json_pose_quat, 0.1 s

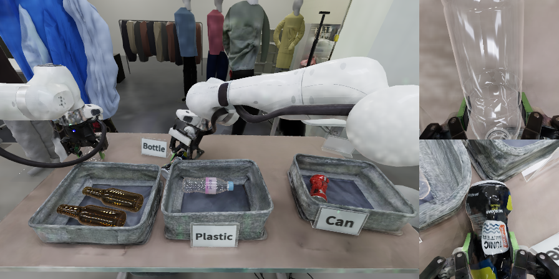R 571 112 27, -26 44 -86, 44 84 30, 53. L 586 451 32, 0 -1 -100, 20 -98 1, 71. Camera 39 7 494, 83 -2 -56, -1 -100 3
{"right": {"position": [0.571, 0.112, 0.027], "rotation": [0.180, -0.197, -0.943, -0.197], "gripper": 0.053}, "left": {"position": [0.586, 0.451, 0.032], "rotation": [0.003, 0.995, 0.098, 0.001], "gripper": 0.071}}

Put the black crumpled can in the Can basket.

{"right": {"position": [0.572, 0.113, 0.034], "gripper": 0.013}, "left": {"position": [0.586, 0.451, 0.039], "gripper": 0.031}}
